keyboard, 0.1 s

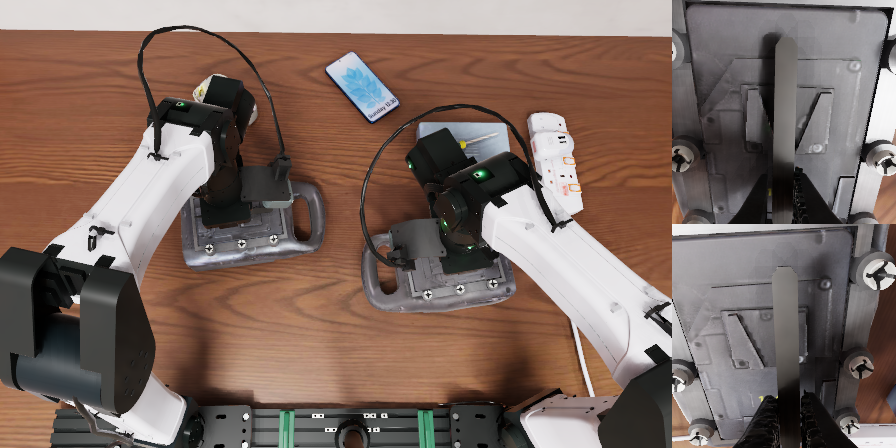R 190 672 198, 18 98 6, -14 -4 99, 9. L -154 684 259, -5 100 -1, 20 0 -98, 9. Camera 792, 1 94 33, 100 -1 0

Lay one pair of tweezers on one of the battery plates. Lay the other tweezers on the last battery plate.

R> f1 z15 L> z15
